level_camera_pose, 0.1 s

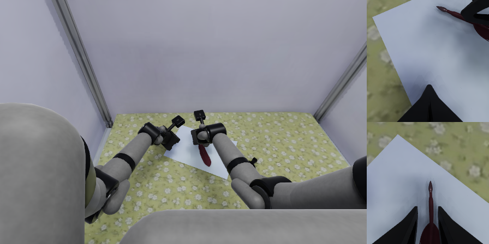R 78 660 549, -16 79 59, 96 0 27, 23. L -32 671 524, 44 82 37, 65 0 -76, 0. Base. Camera 700, 1 72 70, 100 -1 0
R520665387484579559596500527023 L492668381544582537565500424000 B500500500

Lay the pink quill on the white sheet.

R520656384483579560596500527026 L490658380544581538565500424000
